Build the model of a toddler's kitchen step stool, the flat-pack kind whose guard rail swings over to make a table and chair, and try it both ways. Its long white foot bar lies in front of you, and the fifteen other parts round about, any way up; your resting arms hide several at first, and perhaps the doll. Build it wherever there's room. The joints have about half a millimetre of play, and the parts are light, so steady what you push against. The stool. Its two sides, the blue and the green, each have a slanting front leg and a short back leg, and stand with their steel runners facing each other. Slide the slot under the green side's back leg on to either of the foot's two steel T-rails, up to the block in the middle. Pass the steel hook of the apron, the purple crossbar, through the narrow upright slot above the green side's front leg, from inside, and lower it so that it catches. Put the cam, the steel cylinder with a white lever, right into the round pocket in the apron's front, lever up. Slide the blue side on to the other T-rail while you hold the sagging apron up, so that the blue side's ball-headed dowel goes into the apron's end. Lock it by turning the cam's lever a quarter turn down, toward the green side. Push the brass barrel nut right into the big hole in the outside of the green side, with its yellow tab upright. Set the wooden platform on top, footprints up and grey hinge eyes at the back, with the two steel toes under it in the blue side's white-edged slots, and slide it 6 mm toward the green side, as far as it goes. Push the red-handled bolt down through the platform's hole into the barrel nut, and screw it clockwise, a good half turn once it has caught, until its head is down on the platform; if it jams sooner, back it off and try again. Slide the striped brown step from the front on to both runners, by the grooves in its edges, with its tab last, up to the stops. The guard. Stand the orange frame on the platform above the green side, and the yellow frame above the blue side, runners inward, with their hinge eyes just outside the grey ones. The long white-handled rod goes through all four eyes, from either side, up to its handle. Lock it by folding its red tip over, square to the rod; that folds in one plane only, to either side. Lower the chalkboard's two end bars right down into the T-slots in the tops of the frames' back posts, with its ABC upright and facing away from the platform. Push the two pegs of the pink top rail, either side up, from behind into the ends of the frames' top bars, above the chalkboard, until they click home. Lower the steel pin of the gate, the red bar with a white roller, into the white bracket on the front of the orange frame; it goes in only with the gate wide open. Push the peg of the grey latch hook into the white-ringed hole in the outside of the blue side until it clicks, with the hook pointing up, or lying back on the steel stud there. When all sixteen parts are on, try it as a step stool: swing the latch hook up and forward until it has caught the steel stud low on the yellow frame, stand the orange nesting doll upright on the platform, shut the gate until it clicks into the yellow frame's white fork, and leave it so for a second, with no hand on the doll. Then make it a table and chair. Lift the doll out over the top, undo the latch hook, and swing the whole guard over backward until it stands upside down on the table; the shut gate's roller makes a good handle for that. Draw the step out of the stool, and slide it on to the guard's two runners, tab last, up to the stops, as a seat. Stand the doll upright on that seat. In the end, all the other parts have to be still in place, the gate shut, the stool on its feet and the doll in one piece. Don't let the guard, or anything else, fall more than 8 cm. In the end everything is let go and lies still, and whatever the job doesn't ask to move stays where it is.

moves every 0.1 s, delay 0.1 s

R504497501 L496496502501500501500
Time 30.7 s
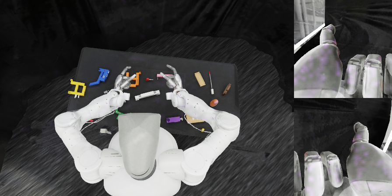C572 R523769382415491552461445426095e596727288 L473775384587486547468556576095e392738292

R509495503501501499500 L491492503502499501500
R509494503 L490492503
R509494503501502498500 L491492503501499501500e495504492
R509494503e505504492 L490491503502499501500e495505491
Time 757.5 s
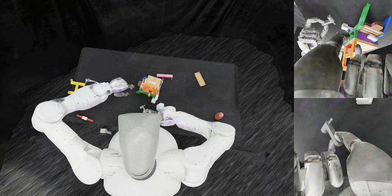C572 R494810328456555571585501552006e594742279 L468781356538592508557470576027e389696295

L492491507498496492500
L492491507498496493500
L494493506499496495500
L494494506499497495500
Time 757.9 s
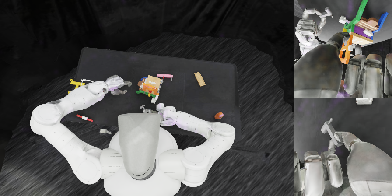C572 R494810328456555571585501552005e594742279 L464778359547588508549467581027e386698293

L493492507498496493500
L492491507498496493500
L492492507498496493500
L494494505499497494500
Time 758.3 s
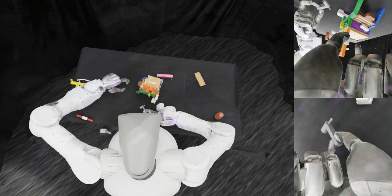C572 R494810328456555571585501552005e594742279 L462774362554584509541465584027e384700291

L494494505499497494500
L493492507498496494500
L492491508498496493500
L492491507498496493500
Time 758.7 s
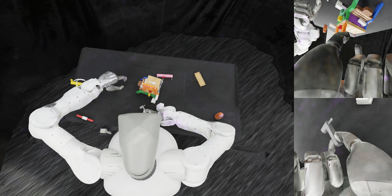C572 R494810328456555571585501552005e594742279 L459771365561578510533463587027e382701289

L494494505498497495500
L494494505499497495500
L493492507498496493500e494510494
L492491508498496493500e494511493
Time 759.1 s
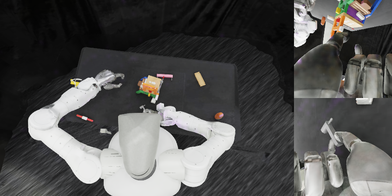C572 R494810328456555571585501552005e594742279 L456767368568573511525463589027e381703288

L491493507498496493500
L494494505499497494500
L494494505498497495500
L493492507498496494500
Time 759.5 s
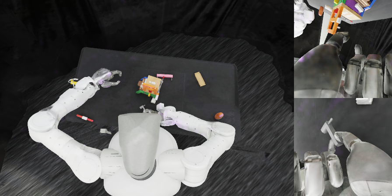C572 R494810328456555571585501552005e594742279 L453764371574566513517463591027e379706286

L492491507498496493500
L492492507498496493500
L494494505499497494500e497510495
L494494505499497494500e496511494
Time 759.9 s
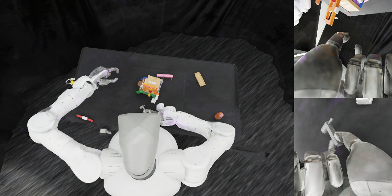C572 R494810328456555571585501552005e594742279 L450760374579559516508464593027e378708285

L492494506498496494500
L493492507498496493500
L493491507498496493500
L494494505498497495500
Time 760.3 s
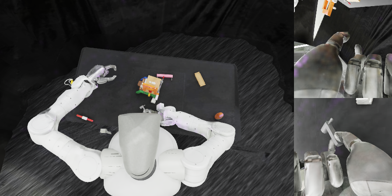C572 R494810328456555571585501552005e594742279 L447757377583552519499467594027e377711283

L494494506498497495500
L493492507498497493500e498510496
L492491507498496493500e498511495
L491494506498496493500
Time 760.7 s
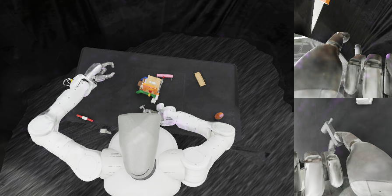C572 R494810328456555571585501552005e594742279 L444753380587545522492470595027e377713283

L494494505499497494500
L495494506498497495500
L493492507498496494500
L492492507498496493500
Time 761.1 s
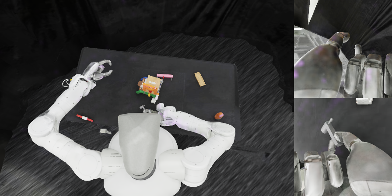C572 R494810328456555571585501552005e594742279 L441750383589537525484473595027e376714282

L492492507498496493500e499509497
L495493506499497494500e499509497
L494496505498497495500
L493493506498496494500
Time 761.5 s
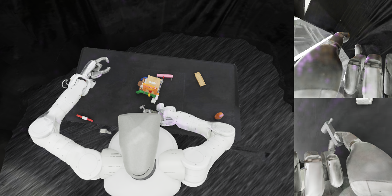C572 R494810328456555571585501552005e594742279 L438747386591530530477478595027e376717281

L492492507498496493500
L492492508498496493500
L494493506499497494500
L495493506498497494500e500508498
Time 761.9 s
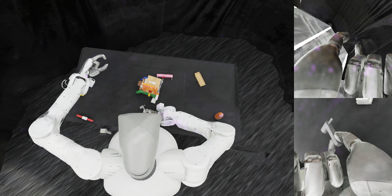C572 R494810328456555571585501552005e594742279 L435743389591522534469483594027e376717281

L494492507498497494500e500509497
L492494506498496493500
L492493507498496493500
L494494506498497495500
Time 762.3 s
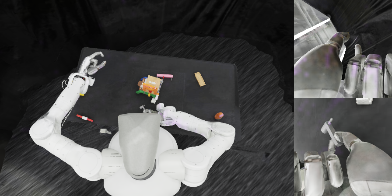C572 R494810328456555571585501552005e594742279 L432740392591514539463489592027e376720280

L495493506498497495500
L493492506498496493500
L493492507498496493500
L493492508498496493500
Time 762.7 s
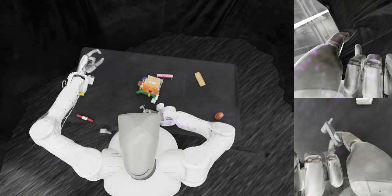C572 R494810328456555571585501552005e594742279 L429736395590506544456496590027e376720280

L494494506499497494500e501507499
L494494506499497495500e501508499
L493494506498496494500
L493491507498496493500
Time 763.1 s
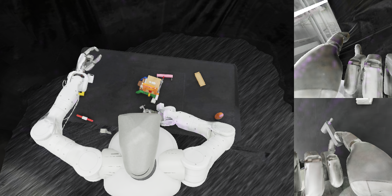C572 R494810328456555571585501552005e594742279 L426733397588500548452501588027e377722280

L493492508498496493500
L495494506498497494500
L495494506498497494500
L493492507498496494500
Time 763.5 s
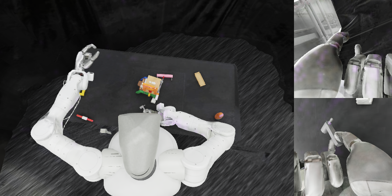C572 R494810328456555571585501552005e594742279 L423730401584492553448510585027e377722281

L492492507498496493500
L493492507499497493500
L495494506499497495500
L496495505499497496500
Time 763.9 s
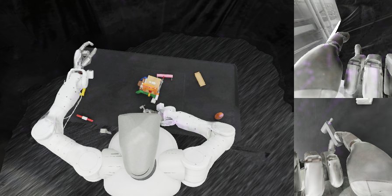C572 R494810328456555571585501552005e594742279 L420727403581486557445516582027e377722281

L498497503
hold
hold
hold
